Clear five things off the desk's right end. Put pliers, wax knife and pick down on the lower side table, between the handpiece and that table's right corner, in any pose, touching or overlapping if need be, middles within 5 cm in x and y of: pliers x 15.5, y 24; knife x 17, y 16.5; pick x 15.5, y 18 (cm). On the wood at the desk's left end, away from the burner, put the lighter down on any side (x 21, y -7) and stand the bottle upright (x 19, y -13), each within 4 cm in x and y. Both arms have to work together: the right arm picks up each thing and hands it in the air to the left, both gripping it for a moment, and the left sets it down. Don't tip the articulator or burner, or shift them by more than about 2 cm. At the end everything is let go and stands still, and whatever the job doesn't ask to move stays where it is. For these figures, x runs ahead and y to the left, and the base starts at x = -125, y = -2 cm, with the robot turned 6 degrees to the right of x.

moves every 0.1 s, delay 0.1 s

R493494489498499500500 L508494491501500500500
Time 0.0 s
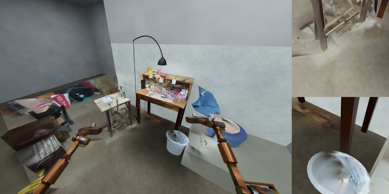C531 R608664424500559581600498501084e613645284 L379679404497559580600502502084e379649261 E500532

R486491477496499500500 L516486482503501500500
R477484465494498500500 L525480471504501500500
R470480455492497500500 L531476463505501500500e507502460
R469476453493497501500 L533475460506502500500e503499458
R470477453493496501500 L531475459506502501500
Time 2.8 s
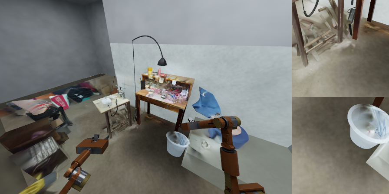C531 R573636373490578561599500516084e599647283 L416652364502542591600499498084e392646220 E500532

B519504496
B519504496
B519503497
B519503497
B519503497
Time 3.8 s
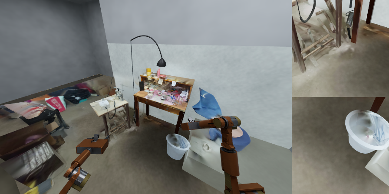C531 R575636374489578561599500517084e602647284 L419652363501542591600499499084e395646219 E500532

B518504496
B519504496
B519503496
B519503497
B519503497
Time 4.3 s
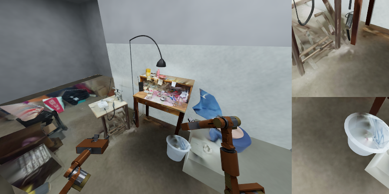C531 R576638373490578561599500515084e601649283 L419654364503542591600499497084e394648220 E500532

B519503497
B519503496
B519503496
B519504496
B519504497
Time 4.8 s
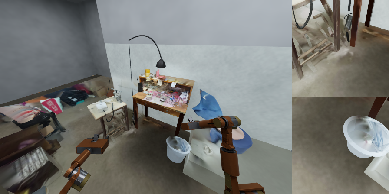C532 R576637370491578561599500515084e601648280 L419653362503542591600499497084e393646218 E500532

B519504497
B519503496
B519503496
B519503496
B519503497
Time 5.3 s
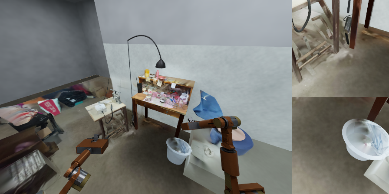C532 R575640370491578561599500515084e600652280 L418657363503542591600499496084e392650220 E500532

B519503497
B519503497
B518504496
B518504496
B518504496
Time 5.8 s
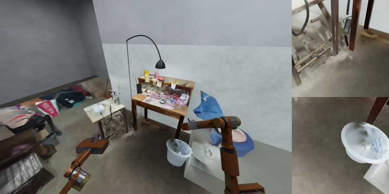C532 R575639369491578561599500515084e600650278 L418655361503542591600499497084e392649217 E500532

B519503497
B519503497
B519503497
B519503496
B519503496
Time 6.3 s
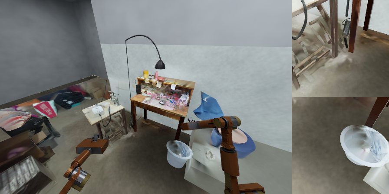C532 R575639368492578561599500513084e599650278 L418655363504542591600499495084e390648219 E500532

B519503496
B519504497
B519504497
B519504496
B519503496
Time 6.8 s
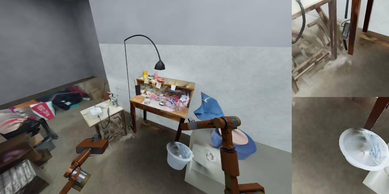C532 R580640372490578561599500516084e606651282 L424656362502542591600499498084e399649218 E500532

B519503497
B519503497
B519503497
B519504496
B519504496
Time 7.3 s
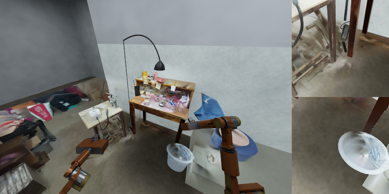C532 R574640371491578561599500515084e599652281 L417657363503542591600499497084e391650220 E500532

B519504496
B519503497
B519503497
B519503497
B518503496
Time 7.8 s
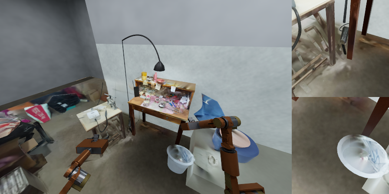C532 R576642374491578561599500514084e601653283 L419658367504542591600499496084e393652223 E500532

B518503496
B518504496
B519504497
B519504497
B519503496
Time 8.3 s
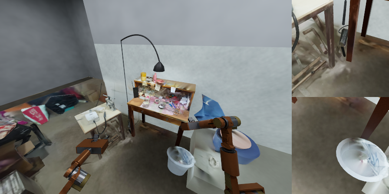C532 R575636370490578561599500515084e600647280 L418652362503542591600499497084e393646218 E500532

B519503496
B519503496
B519503497
B519504497
B519504497
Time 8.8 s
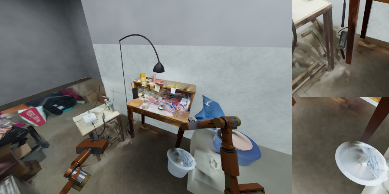C531 R576637371491578561599500514084e600649280 L419654364504542591600499496084e392647221 E500532

B519504496
B519503496
B519503496
B519503496
B519503497
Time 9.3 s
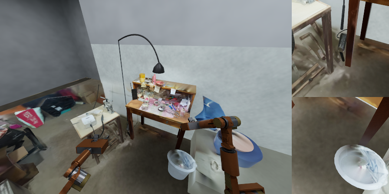C531 R575636370491578561599500514084e599647280 L418652364504542591600499496084e390646221 E500532

B519503497
B519504497
B518504496
B518504496
B518503497
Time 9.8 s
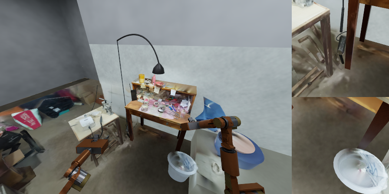C531 R573637370490578561599500515084e599648280 L416653362503542591600499497084e391647218 E500532

B519503497
B519503497
B519503496
B519503496
B519503496
